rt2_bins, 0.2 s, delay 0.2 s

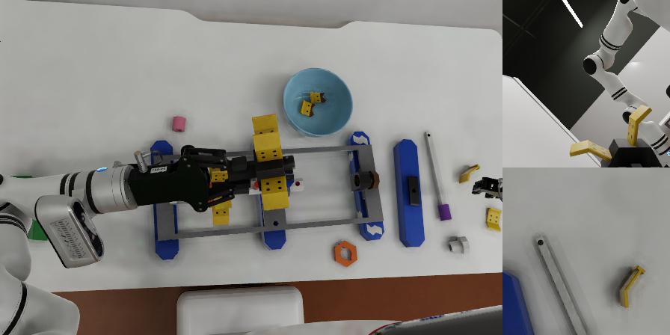R 288 -436 91, 13 -6 -99, -31 -95 1, 23. L 271 118 357, 7 -96 28, -65 -26 -71, 22. Camera 153 197 892, 23 -17 -96, -5 -98 17

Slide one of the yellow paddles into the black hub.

0 144 123 114 128 127 126 149 128 128 128 128 128 128 255
